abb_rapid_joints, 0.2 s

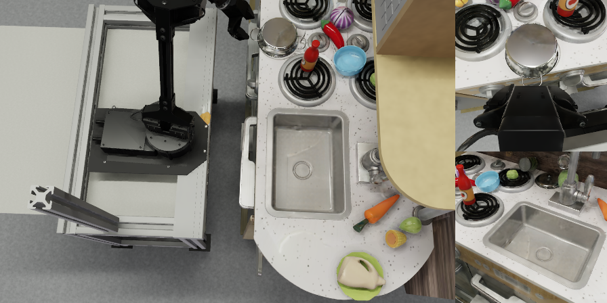R joints 80 23 24 -45 52 122, 141 301 100, 56 -7 -82, -15 -99 -1, 49. Camera 142 -277 1019, -2 27 -96, 100 8 0
MoveAbsJ [80.1,22.8,23.5,-45.2,51.6,122.2], vmax, fine, tool0;
g_MoveTo 49.2;

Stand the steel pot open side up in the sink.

MoveAbsJ [78.5,24.9,23.5,-47.0,49.5,123.1], vmax, fine, tool0;
g_MoveTo 50.0;
